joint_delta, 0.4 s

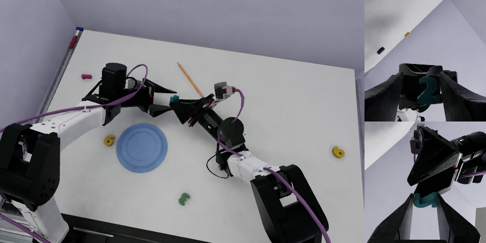R joints 31 131 68 70 -23 47, 451 72 132, 58 81 11, -64 36 68, 35. L joints -8 119 73 5 47 -99, 467 97 110, 42 -79 -44, 73 2 68, 48. Camera 145 1 779, 36 7 -93, 19 -98 0

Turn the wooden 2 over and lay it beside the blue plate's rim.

R500500500500500500465 L495483497514498498458
